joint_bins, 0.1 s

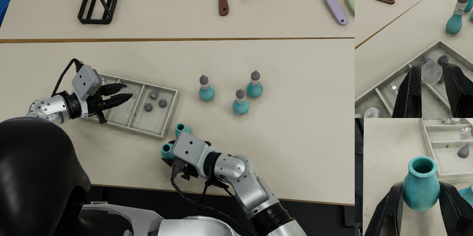R joints 1 -46 16 -29 24 12 41, 196 -54 51, 34 87 -35, 93 -36 0, 31. L joints -36 38 -11 -18 -24 47 -38, 325 48 91, 48 -75 -45, -84 -54 2, 19. Camera -8 -203 742, 37 18 -91, 4 -98 -18

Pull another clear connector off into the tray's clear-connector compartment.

127 131 130 135 125 122 129 0 130 126 126 141 133 115 127 0
